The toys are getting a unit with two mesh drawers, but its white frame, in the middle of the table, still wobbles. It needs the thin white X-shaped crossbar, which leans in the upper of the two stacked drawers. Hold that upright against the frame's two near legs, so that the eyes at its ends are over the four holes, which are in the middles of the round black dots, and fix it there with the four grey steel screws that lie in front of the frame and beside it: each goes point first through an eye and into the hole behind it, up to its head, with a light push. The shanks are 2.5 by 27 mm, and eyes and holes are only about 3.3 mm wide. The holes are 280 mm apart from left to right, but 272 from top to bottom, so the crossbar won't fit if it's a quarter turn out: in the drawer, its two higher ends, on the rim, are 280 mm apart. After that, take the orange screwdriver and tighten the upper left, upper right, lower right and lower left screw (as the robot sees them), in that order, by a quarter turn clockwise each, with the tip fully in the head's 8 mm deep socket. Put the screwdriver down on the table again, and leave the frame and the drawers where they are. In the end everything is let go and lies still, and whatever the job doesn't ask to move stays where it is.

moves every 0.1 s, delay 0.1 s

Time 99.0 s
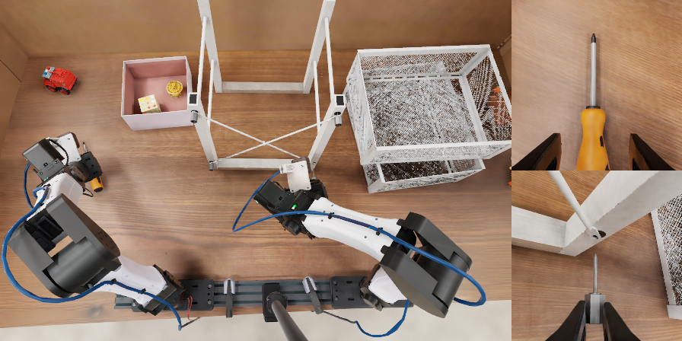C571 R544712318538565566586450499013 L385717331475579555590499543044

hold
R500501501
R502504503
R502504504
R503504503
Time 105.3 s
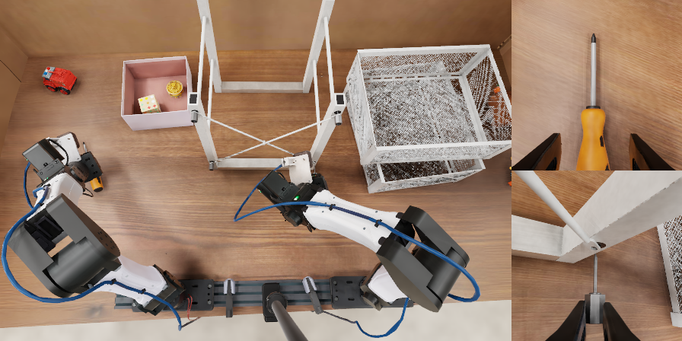C571 R545714321539567563587450499013 L385717331475579555590499543044

R499498500
hold
hold
hold
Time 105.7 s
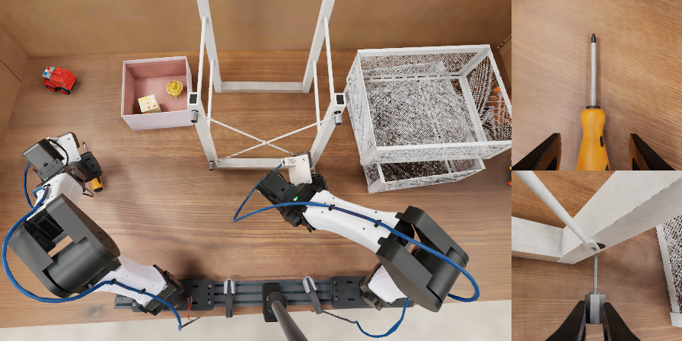C571 R545714321539566564587450499013 L385717331475579555590499543044

hold
hold
hold
R499499500
R498499500501499500490
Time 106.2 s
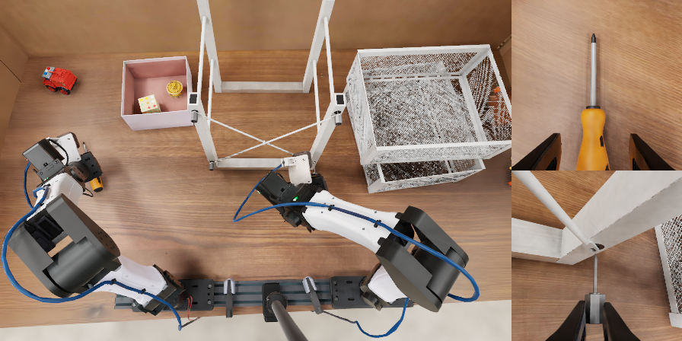C571 R545713321539566564587450499013 L385717331475579555590499543044

R498499500
hold
hold
hold
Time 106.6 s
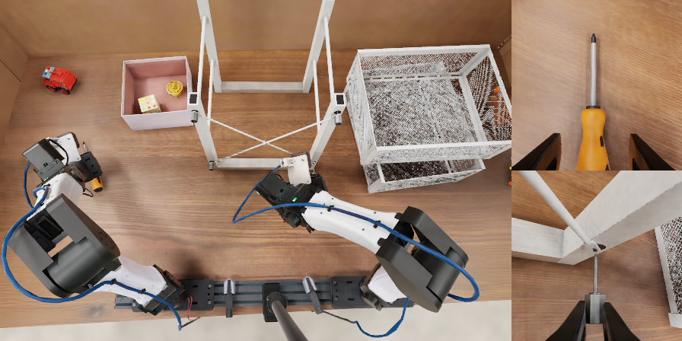C571 R544713321539565565586450499013 L385717331475579555590499543044

hold
R500500501
hold
R501501501
R501501501
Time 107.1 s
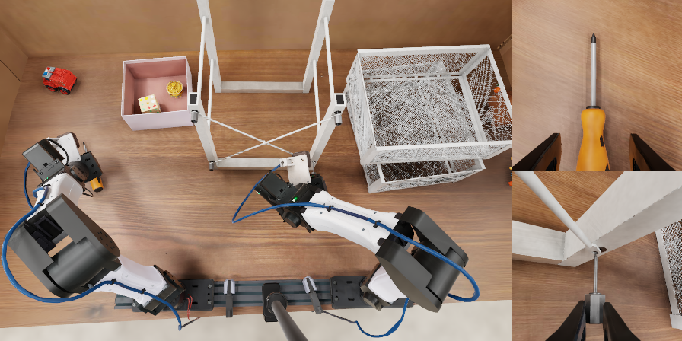C571 R544713322538565565587450498013 L385717331475579555590499543044

R502501501
R502501502
R502501502
R502501502
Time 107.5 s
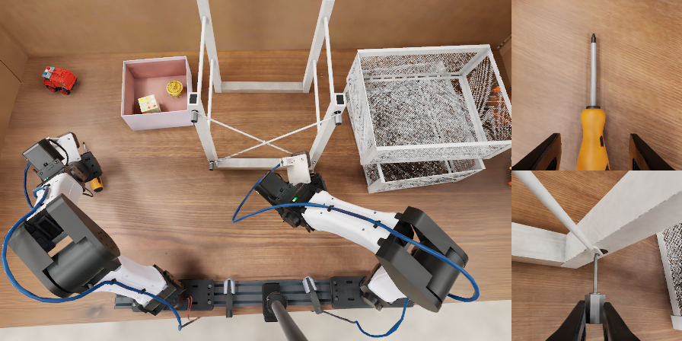C571 R544713322538565566587451498013 L385717331475579555590499543044

R502501503
R502501504
R501501504
R502501504500499499490
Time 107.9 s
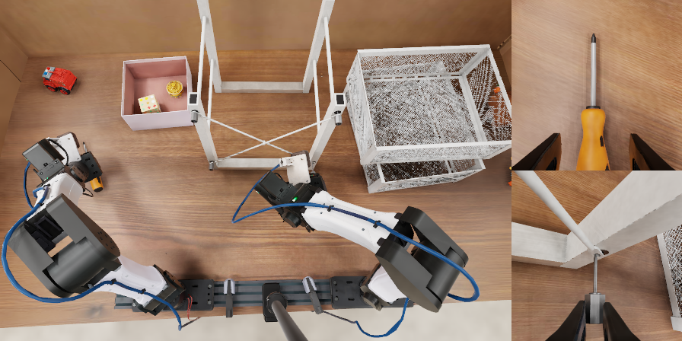C571 R544713322538565566587450499013 L385717331475579555590499543044

R502500505
R502500504
R500500500
hold
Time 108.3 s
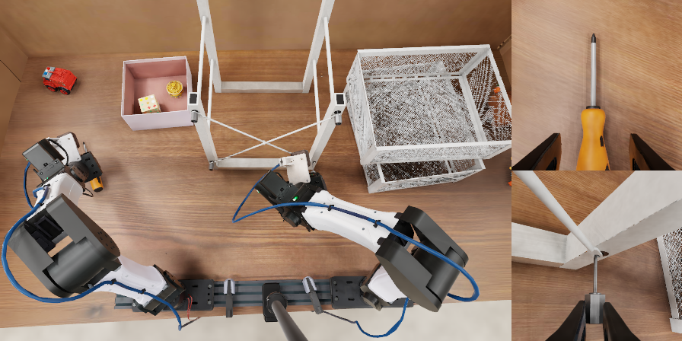C571 R544713322538565566586450500013 L385717331475579555590499543044

hold
R502500501
R502500499
R501500496
R502501496499502500490
R503502496
R503501497
R502501498
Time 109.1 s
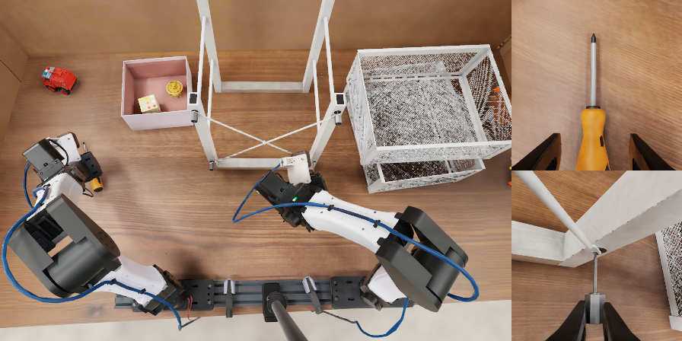C571 R544713322539565565586450499013 L385717331475579555590499543044

R501501498
R502501498
R502501498
R502501498
R501501498
R501501498
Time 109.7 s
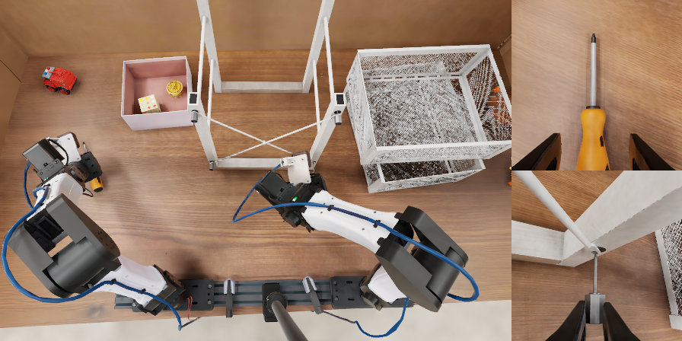C571 R544713322539565565586450499013 L385717331475579555590499543044

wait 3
R500501500
R499501501
R500501502
R500501502
R500501503
R500501503
R499501504
R499501504
R499501505
R499501505
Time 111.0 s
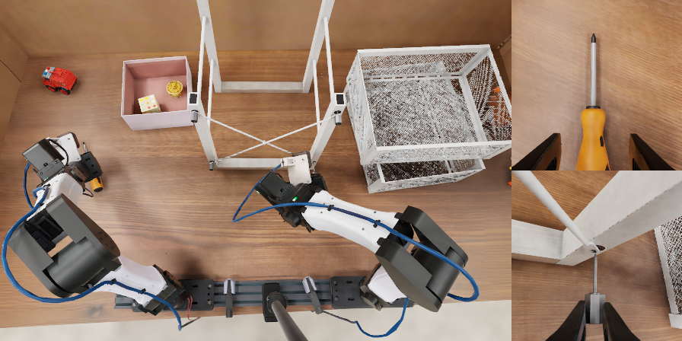C571 R544713322539565565587450498013 L385717331475579555590499543044

R499501505
R500501506500498500490
R500501506
R501501504
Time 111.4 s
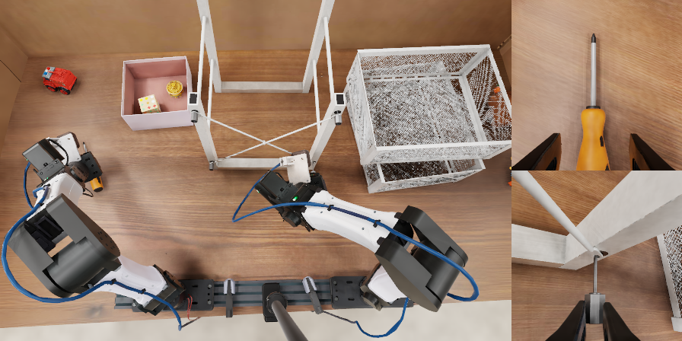C571 R544713322538565566587451498013 L385717331475579555590499543044

R502501502
R501501502
R501501502
R501501502
R501501502
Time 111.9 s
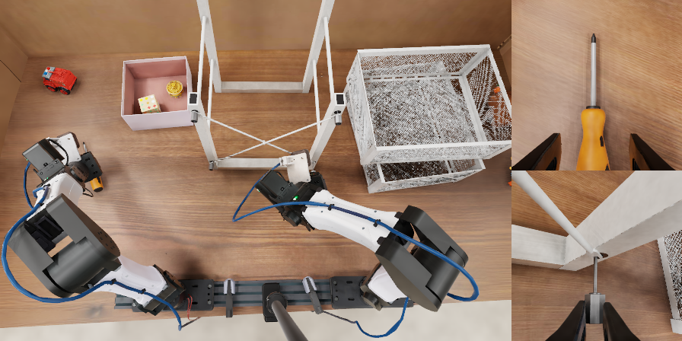C571 R544713323538565566587450499013 L385717331475579555590499543044

hold
hold
hold
hold
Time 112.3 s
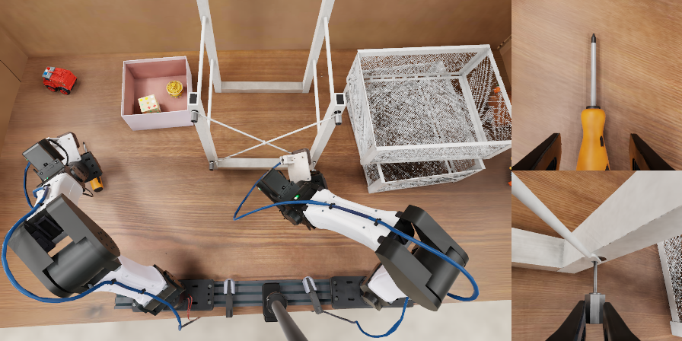C571 R544713324538565566587450499013 L385717331475579555590499543044

hold
R500501500
R501501500
R501501501
R501501502
R501501503
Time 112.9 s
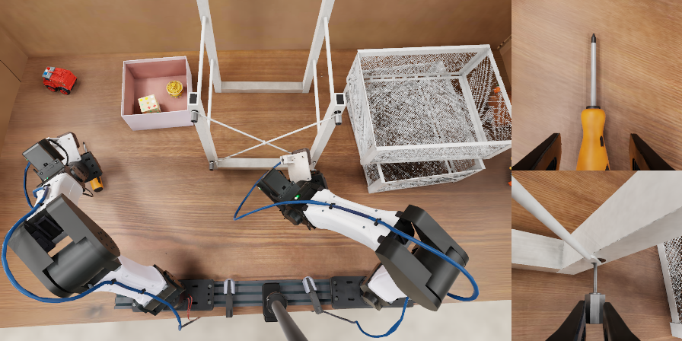C571 R544713324538565566587450499013 L385717331475579555590499543044

R501501503
R501501505
R501501507
R501501506
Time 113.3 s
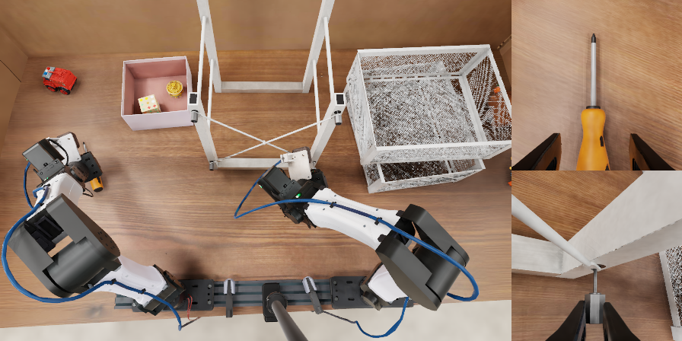C571 R544713325537565566587450500013 L385717331475579555590499543044

R500501508
R500501510
R500501509
R500500508
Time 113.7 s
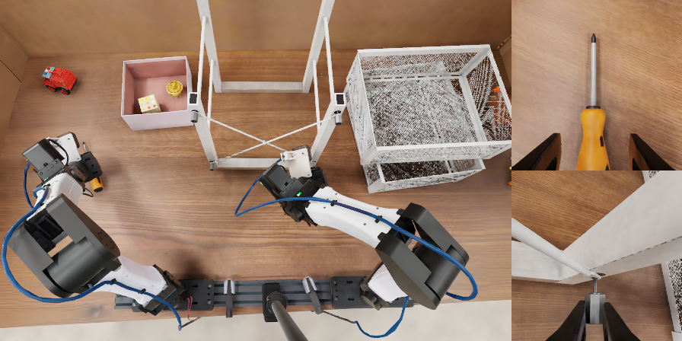C571 R544713327537565567587451500013 L385717331475579555590499543044

R500500507
R500500507
R500500507
R500500506
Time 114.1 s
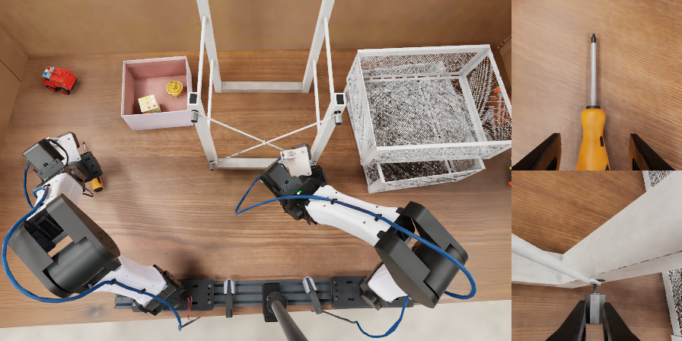C571 R544713327537565567587450500013 L385717331475579555590499543044

R500501506
R500501505
R500500505
R500500500500500500490
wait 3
R500500501
R500500503499502500490
R500500503
R499500504499503500490
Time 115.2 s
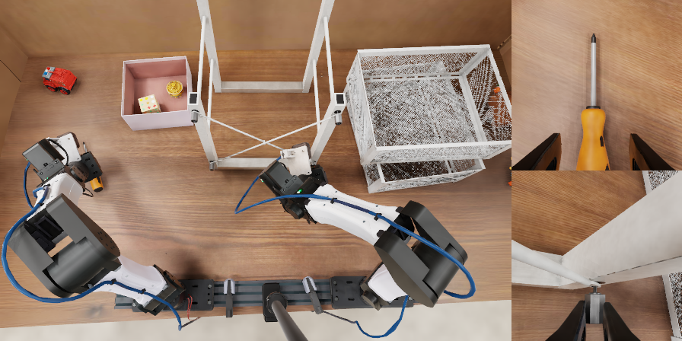C571 R544713328537565567587450500013 L385717331475579555590499543044

R500500505499503500490
R500500506
R500500505
R501500504
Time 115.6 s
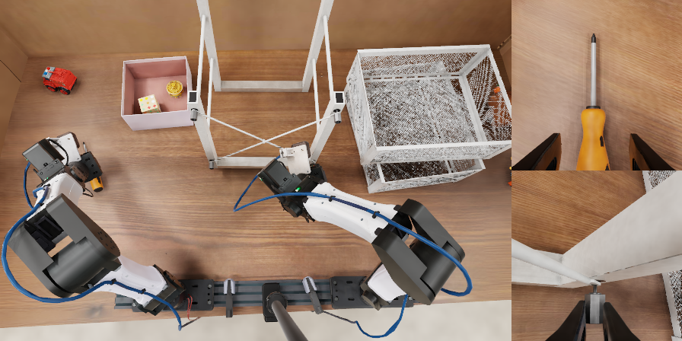C571 R544713328538565566587450500013 L385717331475579555590499543044

R501500503
R501500503
R501500503
R501500503
R501500503
R501500503
R501500502500501500514
R500500500500500500512
R501500496502499500509
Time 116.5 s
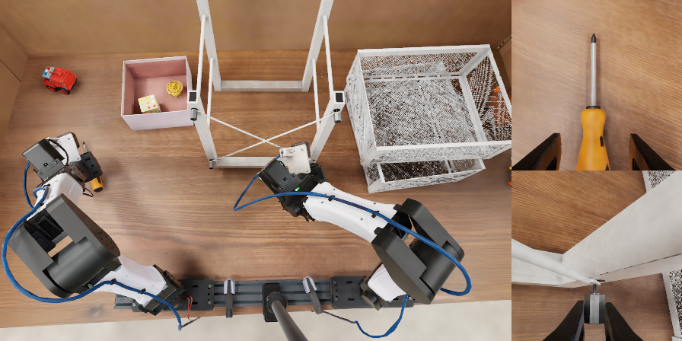C571 R544713328538565566587450500015 L385717331475579555590499543044

R501500493504498500500
R501500492504498499500
R504500489504497498500
R503497489507496499500
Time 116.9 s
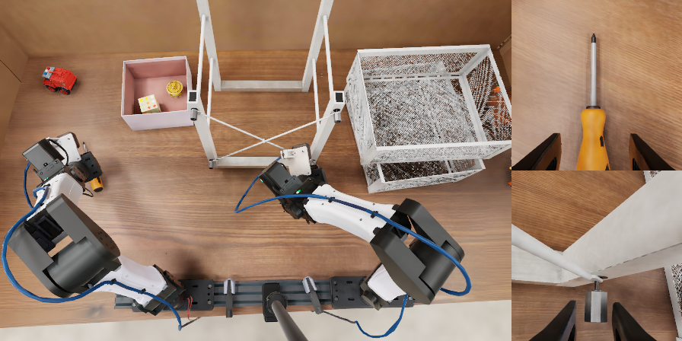C571 R544715328537564567587451499024 L385717331475579555590499543044

R504497488508495498500
R504495489507496498500
R504495492505497497476
R503493494504498498476
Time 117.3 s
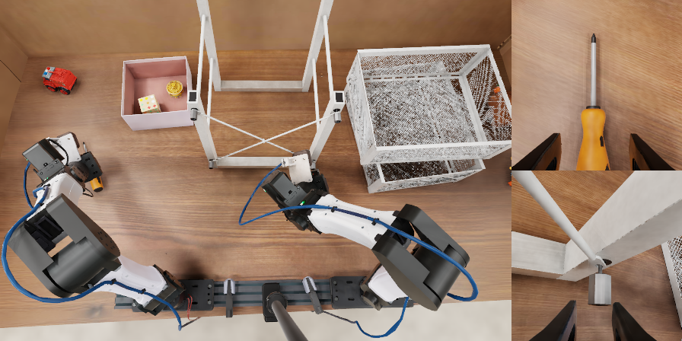C571 R545716326535560572587451499016 L385717331475579555590499543044

R500493496503499499494
R501493496
R501493496
R501493496
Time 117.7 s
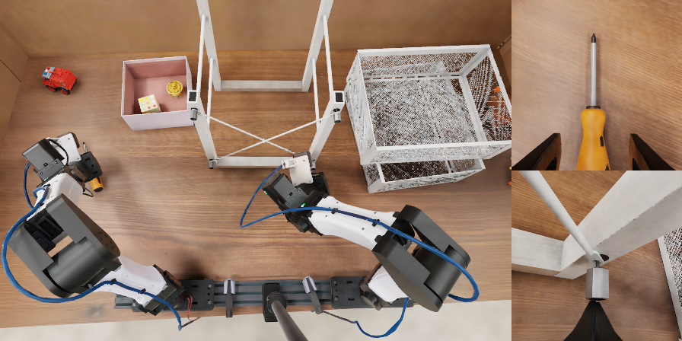C571 R545716326534559573587450500000 L385717331475579555590499543044

R501495497
R502497498
R502500498
hold
